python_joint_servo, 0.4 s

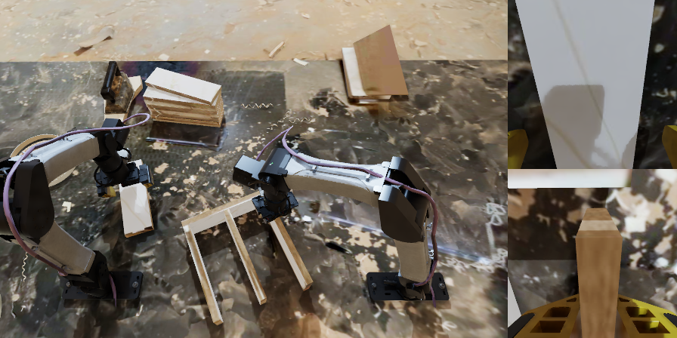R joints 64 118 95 -69 0 39, 171 -55 79, -2 -1 -100, 41 -91 1, 17. L joints -5 95 59 -54 0 -23, 270 374 50, -1 -1 -100, 30 -95 0, 93. Camera -155 -11 859, 52 1 -85, 1 -100 -1
right.servo_j([1.108, 2.051, 1.659, -1.201, -0.007, 0.685])
right.gripper.move(0.017)
left.servo_j([-0.091, 1.654, 1.022, -0.951, 0.005, -0.400])
left.gripper.move(0.093)

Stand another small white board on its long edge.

right.servo_j([1.085, 2.080, 1.697, -1.207, -0.010, 0.663])
right.gripper.move(0.000)
left.gripper.move(0.094)
